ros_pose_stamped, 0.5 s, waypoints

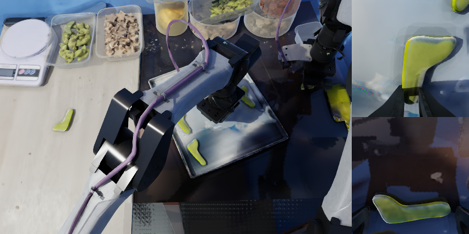R 419 -399 -2, -1 0 -100, 94 -34 -1, 83. L 344 -134 1, 4 -4 -100, 60 -80 5, 13. Camera -3 -3 688, 47 -3 -88, -15 -99 -5
right_pose: {position: {x: 0.4188, y: -0.3993, z: -0.0020}, orientation: {x: -0.819, y: -0.574, z: 0.004, w: 0.003}}
right_gripper: {position: 0.0833}
left_pose: {position: {x: 0.3443, y: -0.1344, z: 0.0011}, orientation: {x: 0.949, y: 0.314, z: 0.012, w: 0.023}}
left_gripper: {position: 0.0132}

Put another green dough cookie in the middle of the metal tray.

right_pose: {position: {x: 0.4189, y: -0.3994, z: 0.0007}, orientation: {x: -0.817, y: -0.577, z: 0.004, w: 0.003}}
right_gripper: {position: 0.0531}
left_pose: {position: {x: 0.3442, y: -0.1343, z: 0.0034}, orientation: {x: 0.949, y: 0.314, z: 0.011, w: 0.022}}
left_gripper: {position: 0.0293}
